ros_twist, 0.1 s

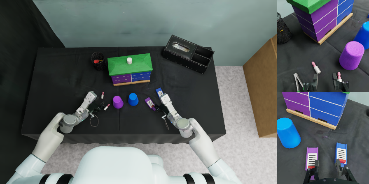R 426 -157 63, 72 41 -56, 53 -85 6, 39. L 431 189 67, 66 -43 -62, -60 -80 -8, 35. Camera 46 -43 1177, 37 0 -93, 0 -100 -1

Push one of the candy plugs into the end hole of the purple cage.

right_twist: {linear: {x: -0.098, y: 0.048, z: -0.017}, angular: {x: 0.01, y: 0.31, z: 0.10}}
right_gripper: {position: 0.038}
left_twist: {linear: {x: -0.097, y: -0.041, z: -0.026}, angular: {x: 0.00, y: 0.39, z: -0.13}}
left_gripper: {position: 0.034}
